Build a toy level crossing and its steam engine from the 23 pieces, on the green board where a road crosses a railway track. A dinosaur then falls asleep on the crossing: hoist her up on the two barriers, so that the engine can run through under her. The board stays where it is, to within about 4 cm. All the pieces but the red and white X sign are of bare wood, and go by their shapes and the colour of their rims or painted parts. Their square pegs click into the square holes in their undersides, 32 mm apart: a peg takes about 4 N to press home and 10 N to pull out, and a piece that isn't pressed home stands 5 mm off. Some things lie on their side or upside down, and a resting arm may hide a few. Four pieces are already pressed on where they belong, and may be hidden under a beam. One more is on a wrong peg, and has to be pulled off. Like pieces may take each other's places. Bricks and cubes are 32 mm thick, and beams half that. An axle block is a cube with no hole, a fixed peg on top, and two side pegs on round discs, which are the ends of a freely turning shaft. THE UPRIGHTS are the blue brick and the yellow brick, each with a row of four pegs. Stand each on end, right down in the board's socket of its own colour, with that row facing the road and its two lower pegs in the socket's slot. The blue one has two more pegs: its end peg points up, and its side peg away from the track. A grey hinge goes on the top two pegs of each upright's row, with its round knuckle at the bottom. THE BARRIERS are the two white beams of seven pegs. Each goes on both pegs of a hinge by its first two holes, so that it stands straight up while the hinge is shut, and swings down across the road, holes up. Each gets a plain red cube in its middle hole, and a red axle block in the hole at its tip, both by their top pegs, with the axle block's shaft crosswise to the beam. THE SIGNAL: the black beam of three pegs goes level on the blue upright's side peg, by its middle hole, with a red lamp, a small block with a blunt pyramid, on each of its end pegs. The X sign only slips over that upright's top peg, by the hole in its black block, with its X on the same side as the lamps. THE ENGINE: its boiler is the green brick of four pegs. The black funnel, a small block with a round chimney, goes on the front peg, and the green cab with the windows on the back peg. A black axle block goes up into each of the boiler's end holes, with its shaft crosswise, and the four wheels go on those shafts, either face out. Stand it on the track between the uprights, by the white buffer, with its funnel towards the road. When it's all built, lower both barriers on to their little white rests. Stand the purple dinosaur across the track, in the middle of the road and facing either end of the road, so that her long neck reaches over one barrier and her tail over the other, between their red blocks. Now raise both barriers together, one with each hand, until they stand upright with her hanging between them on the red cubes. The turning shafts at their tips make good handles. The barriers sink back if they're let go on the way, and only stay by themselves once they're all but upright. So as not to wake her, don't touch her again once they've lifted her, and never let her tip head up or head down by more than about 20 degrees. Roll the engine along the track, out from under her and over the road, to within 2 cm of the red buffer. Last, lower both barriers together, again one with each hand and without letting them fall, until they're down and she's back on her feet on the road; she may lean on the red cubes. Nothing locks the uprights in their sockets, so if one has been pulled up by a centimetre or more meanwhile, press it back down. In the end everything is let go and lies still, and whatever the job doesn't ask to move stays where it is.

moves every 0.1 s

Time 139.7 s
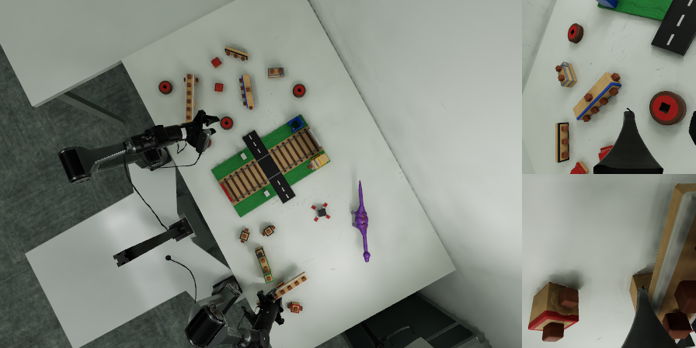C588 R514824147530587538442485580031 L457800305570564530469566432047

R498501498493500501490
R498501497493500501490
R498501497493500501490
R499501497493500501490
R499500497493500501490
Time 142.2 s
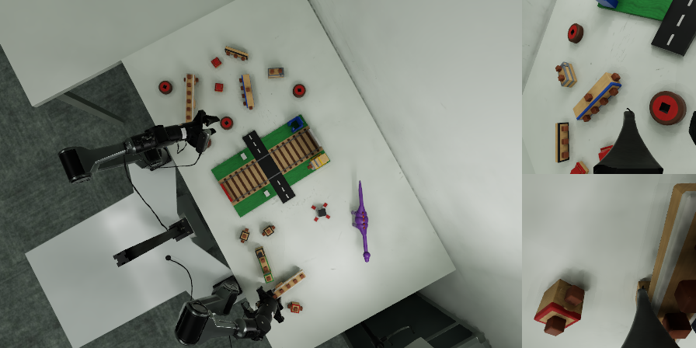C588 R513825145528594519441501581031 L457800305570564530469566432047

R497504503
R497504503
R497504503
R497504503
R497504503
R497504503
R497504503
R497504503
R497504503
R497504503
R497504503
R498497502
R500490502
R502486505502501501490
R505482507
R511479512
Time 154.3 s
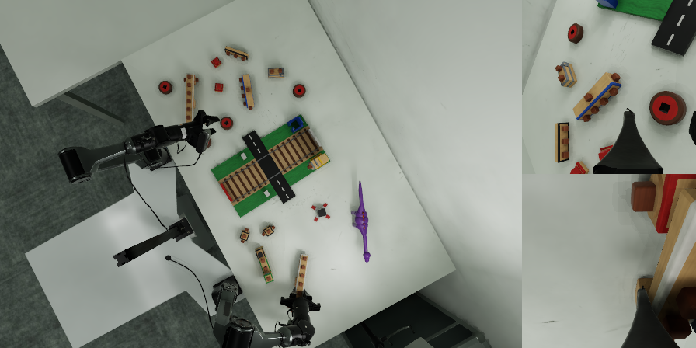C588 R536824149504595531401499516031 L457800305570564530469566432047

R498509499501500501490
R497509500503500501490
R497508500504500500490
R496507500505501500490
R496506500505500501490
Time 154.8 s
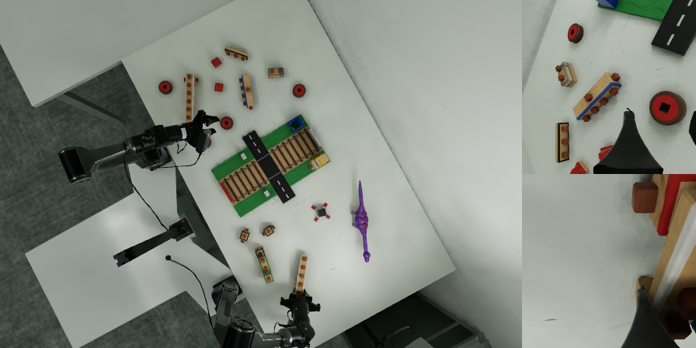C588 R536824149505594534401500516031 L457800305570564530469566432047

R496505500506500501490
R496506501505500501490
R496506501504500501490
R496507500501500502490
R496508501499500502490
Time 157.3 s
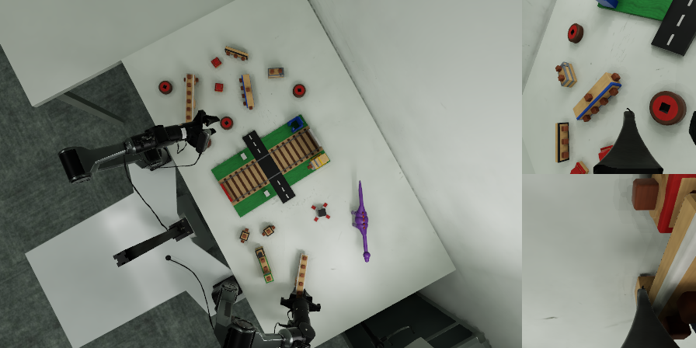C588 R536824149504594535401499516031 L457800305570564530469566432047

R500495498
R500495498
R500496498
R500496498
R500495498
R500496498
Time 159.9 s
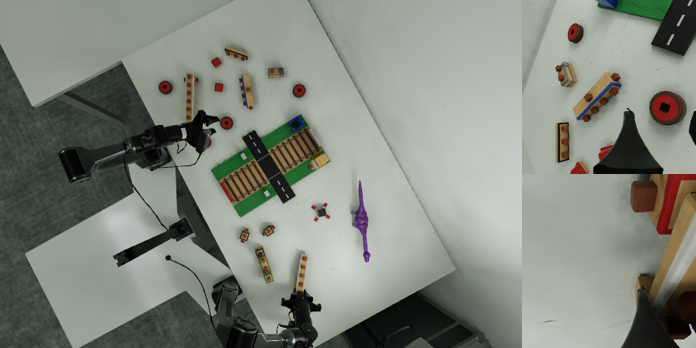C588 R536823149501594535401495516031 L457800305570564530469566432047

R496513500499501499490
R496513500499501498490
R496514499498501496490
R496514499498501496490
R496513499498501496490
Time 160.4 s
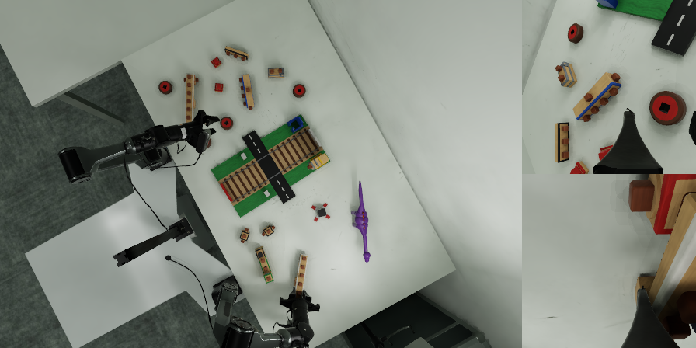C588 R535824149506594534401501516031 L457800305570564530469566432047

R496513499498500497490
R496513500
R497514500499500501490
R497514500500500504490
R497514500500500506490
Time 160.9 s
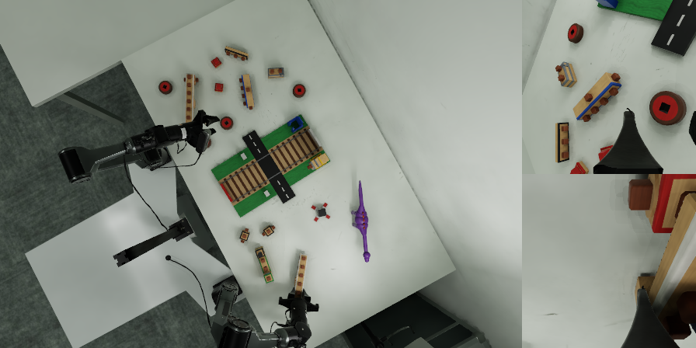C588 R535824149508594534401503516031 L457800305570564530469566432047

R497513500500500507490
R496513500500500507490
R496513500500500505490
R496513500499500504490
R496513500499500503490
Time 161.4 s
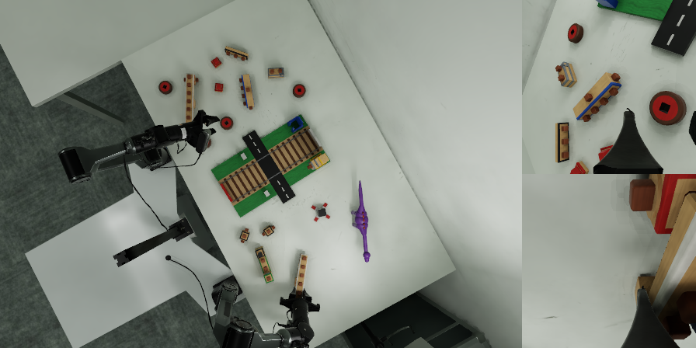C588 R535824149506594535401500517031 L457800305570564530469566432047

R496513500499500503490
R496513500499500503490
R496513500499500503490
R496513500499500503490
R496513500499500503490
R496513500499500503490
R496513500499500503490
R496513500499499503490
R496513500499500503490
R497508500
R498503500499500502490
R500499499499500501490
R502495498499500500490
R501495498
R501497499
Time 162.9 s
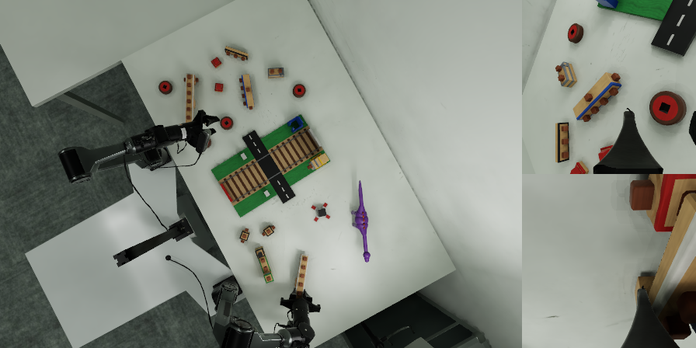C588 R536823149505594534401499517031 L457800305570564530469566432047

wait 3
R501502499499499499490
R501505500
R500507500
R500510500499499500490
R498513500499499501490
R496515501500499502490
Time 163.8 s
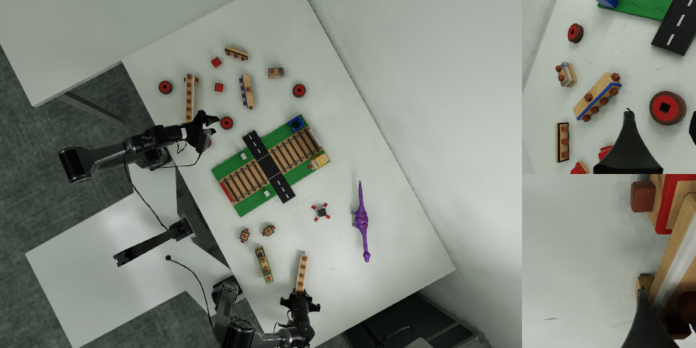C588 R536824149505594533401499517031 L457800305570564530469566432047

R496514500499500502490
R495515500498500503490
R495516500496500503490
R496517501494500503490
R496518500493500503490
R496519500492500504490
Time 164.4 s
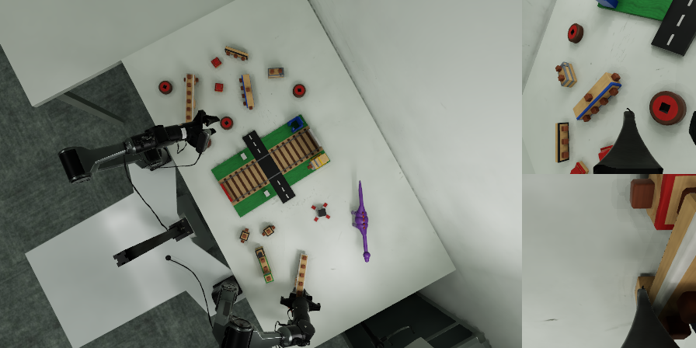C588 R536823149505595530401500517031 L457800305570564530469566432047

R495520499493500504490
R494521499494500504490
R495520498497500503490
R495519498500500502490
R495518498502499502490
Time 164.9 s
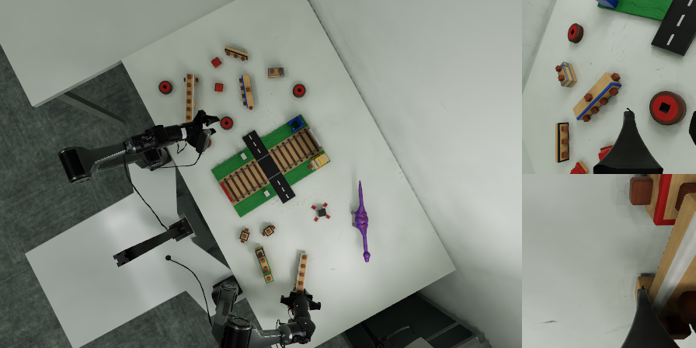C588 R536823149504596527401500516031 L457800305570564530469566432047

R495518498504500502490
R494517498505500502490
R494515499505500502490
R494514499506500502490
R495512500506500502490
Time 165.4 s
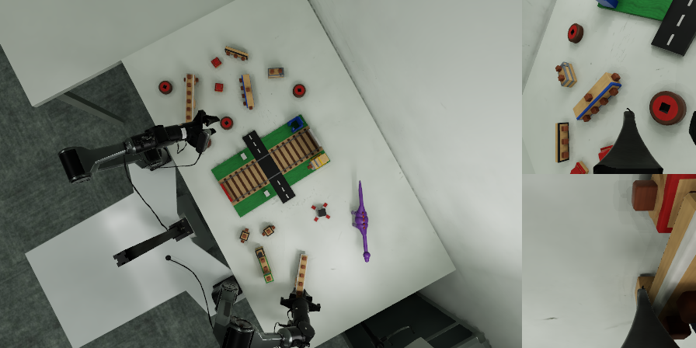C588 R536824149505594533401500516031 L457800305570564530469566432047

R495511500506500502490
R494509501506500502490
R495507501507500502490
R496506501507500501490
R496507501505500501490
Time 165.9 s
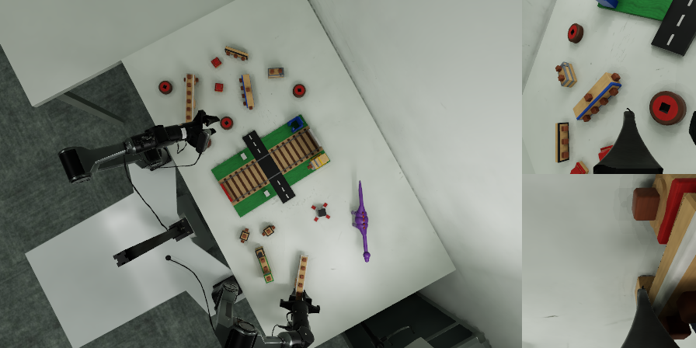C588 R536824148506592540401499516031 L457800305570564530469566432047

R496505503504500501490
R496506503501500502490
R496507503498501502490
R496508503497501503490
R497509502495501503490
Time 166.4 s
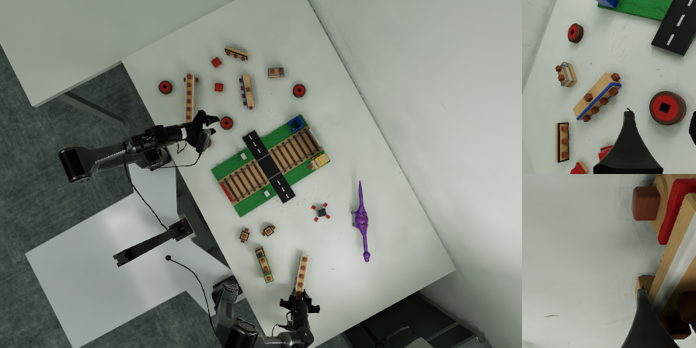C588 R536824148506592540401499517031 L457800305570564530469566432047

R497510501493500503490
R496511501493499503490
R496512500494499502490
R496512500496499502490
R496512500497499502490
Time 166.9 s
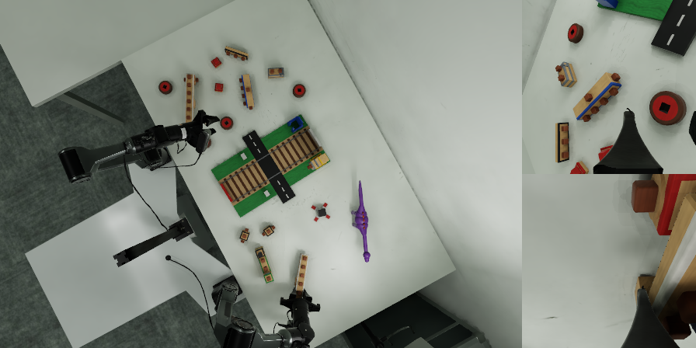C588 R536824149505593535401499517031 L457800305570564530469566432047

R496512499497499502490
R496512499498500502490
R496512499498500502490
R496513499498499502490
R496513499498499502490
R496512499498499502490
R496512499498500502490
R496512499498500502490
R496513499498499502490
R496513499498499502490
R497507499
R498502499
R499498499498499500490
R501494498
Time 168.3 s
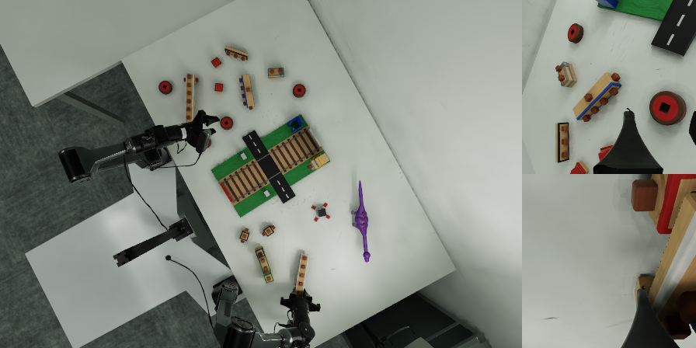C588 R536824149505594534401499517031 L457800305570564530469566432047

R501495498
R501496499
R501497499
R501498500
R501498500
R502498499
R501498499
hold
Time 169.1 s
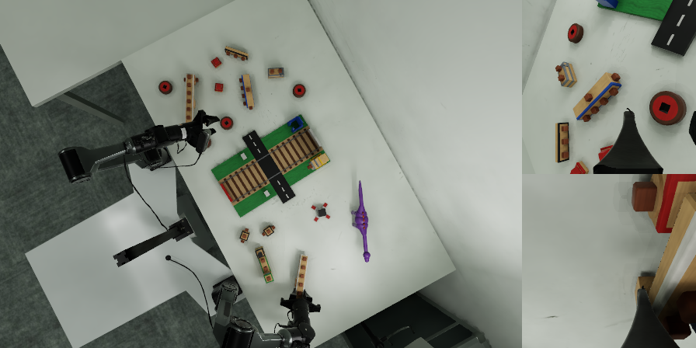C588 R536823148505594533401499516031 L457800305570564530469566432047

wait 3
R501502500
R501505500499500499490
R500508501
R500510500500500500490
R498512500
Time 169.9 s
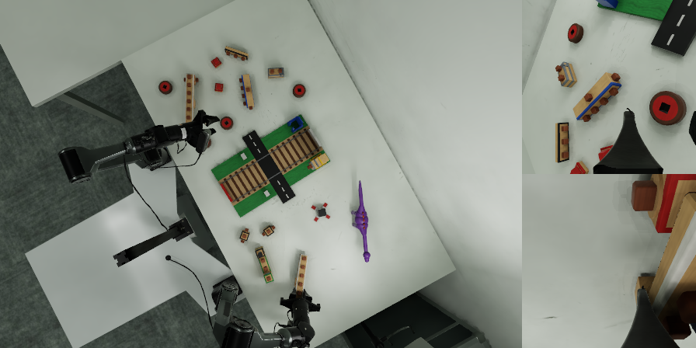C588 R536823149505594533401500515031 L457800305570564530469566432047

R497514500500501502490
R497513500
R495513501501501504490
R494514501501501506490
R494514501501501508490
R494514501502501509490
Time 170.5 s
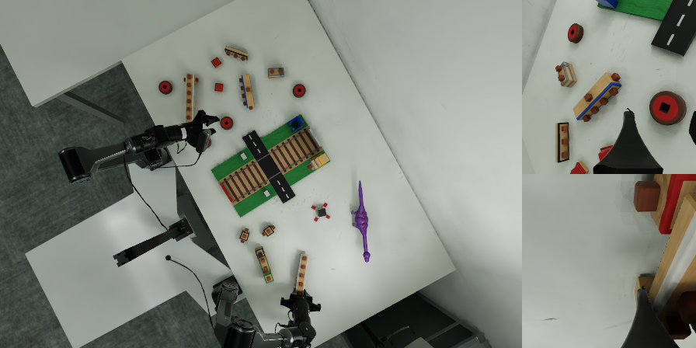C588 R536823149503594534401498515031 L457800305570564530469566432047

R495513501502501510490
R494513501501501510490
R494514500501501508490
R495514500500501507490
R494514500500500504490
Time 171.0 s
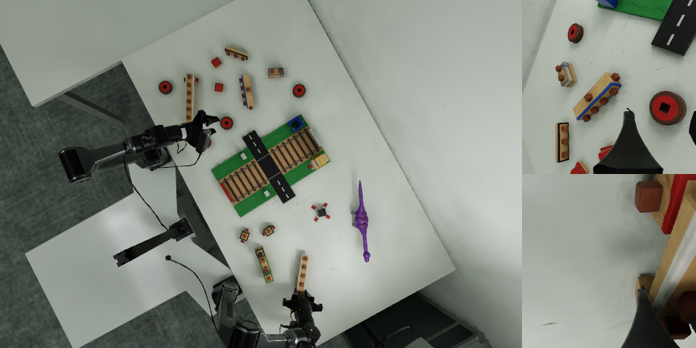C588 R536823149498594535402492516031 L457800305570564530469566432047

R494514499499501502490
R494514499499500499490
R493514500499500498490
R493514499499500497490
R494514499499501497490
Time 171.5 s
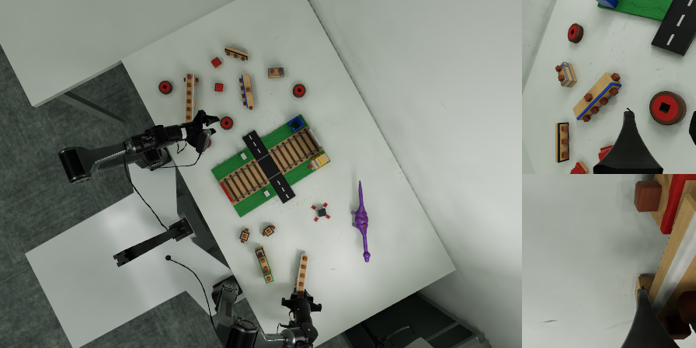C588 R536824149502594534401496516031 L457800305570564530469566432047

R494514499499501496490
R494514499498501496490
R495513499498501496490
R495513499498501496490
R496514498498501496490
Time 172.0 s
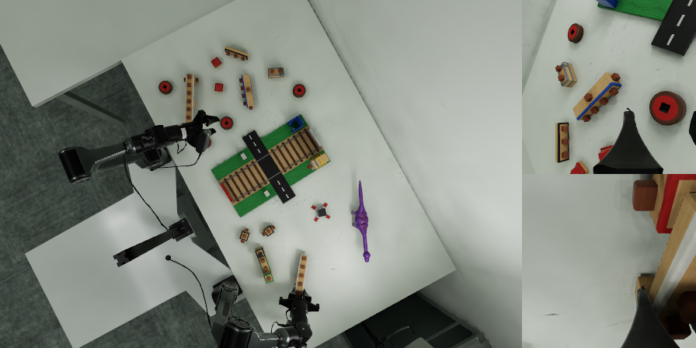C588 R535823149509594533401504516031 L457800305570564530469566432047

R496514498498501496490
R496514499
R496514499
R496514499499500502490
R496514500500500505490
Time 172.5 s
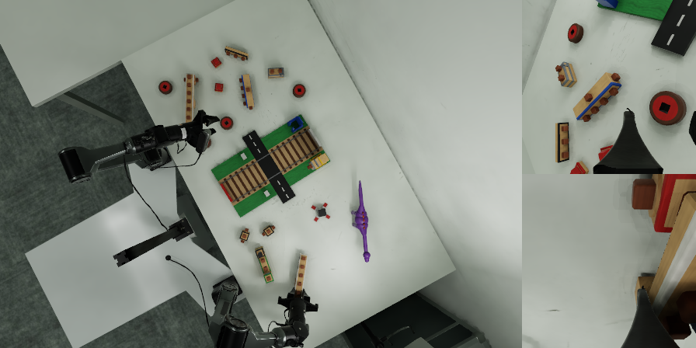C588 R535823149512594533402508516031 L457800305570564530469566432047

R497514500500500507490
R497514500501501508490
R496514500500501509490
R495514500500501509490
R495513500500500507490
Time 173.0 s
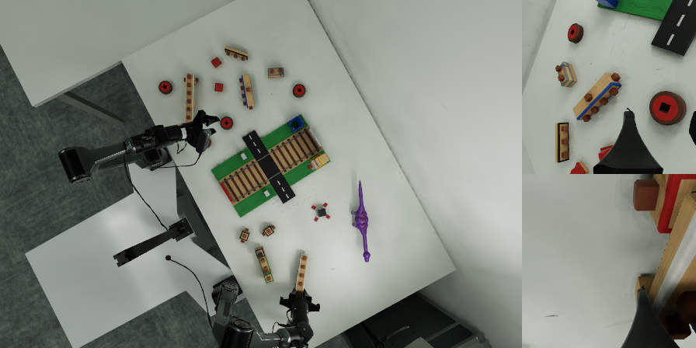C588 R536824149507594534401501516031 L457800305570564530469566432047

R495513500500500505490
R494513500500500504490
R494513500500500504490
R494513500500500504490
R494513500500500504490
R495513500499500504490
R495513500499500504490
R495513500500500504490
R494513500500500504490
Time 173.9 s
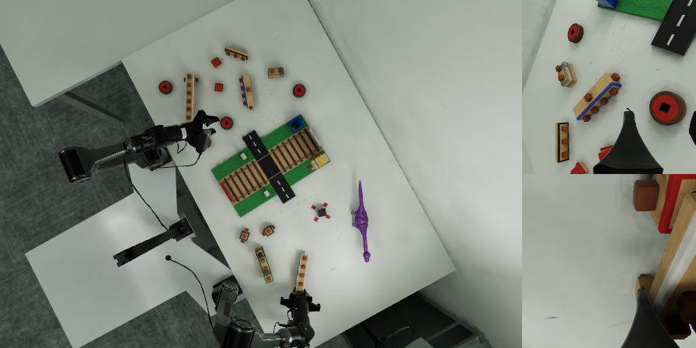C588 R536824149506594534401500516031 L457800305570564530469566432047

R494513500500500503490
R494513500500500503490
R494513500500500503490
R496508500
R497503499499500502490
R498499499
R500495498499500500490
R500496499
R500497499
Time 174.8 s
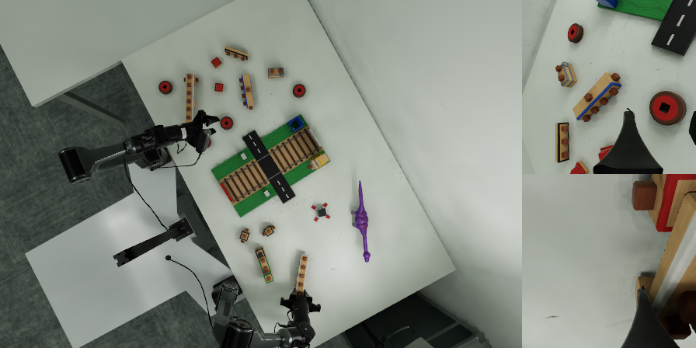C588 R536823149505594533401500516031 L457800305570564530469566432047

hold
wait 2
R499497499503500497490
R497494498506500495490
R496493498509499493490
R495493500510499493490
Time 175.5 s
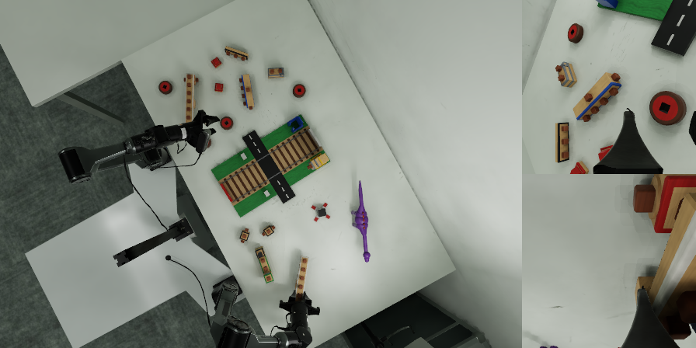C588 R535821147510592537401504516031 L457800305570564530469566432047

R496494501511499493490
R496495501510499493490
R497496502510500493490
R497497502509500494490
R498498502509500494490
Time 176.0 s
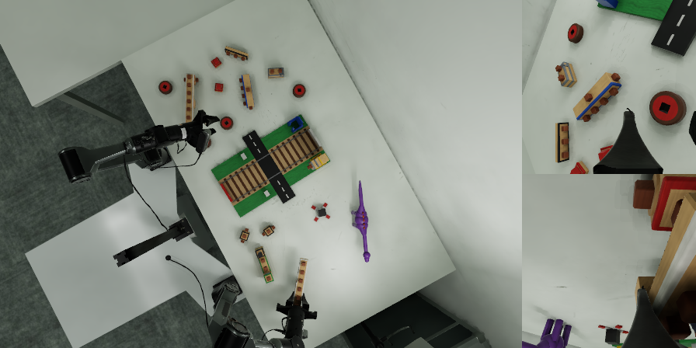C588 R535819147518586548402512516031 L457800305570564530469566432047

R498498502509500495490
R498499503508500495490
R498500503508500496490
R498503503507500496490
R499504502506500497490
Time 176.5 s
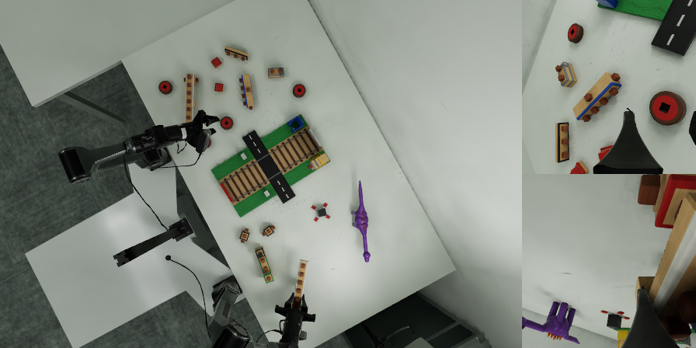C588 R535818146524581554403518516031 L457800305570564530469566432047

R499505502505500498490
R499504502504501500490
R498503503503501501490
R498503503503501501490
R498505504
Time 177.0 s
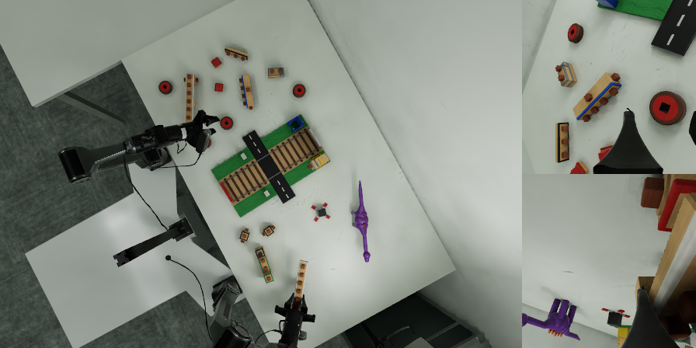C588 R535818146525579556403519516031 L457800305570564530469566432047

R499507505
R500507504
R500507503
R501506502
R501505501
